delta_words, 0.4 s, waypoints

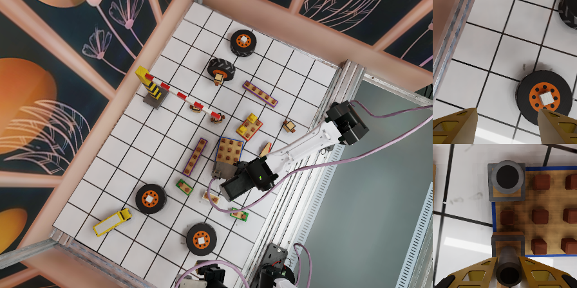R 65 865 43, -25 97 6, 23 -1 97, 17. L -58 742 -255, -56 82 10, 18 0 98, 45. Camera 924, 0 98 18, 100 0 0

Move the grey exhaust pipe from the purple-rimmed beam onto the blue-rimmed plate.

R right 3 down 3 away 1 tipaway 0 open 20 L open 1
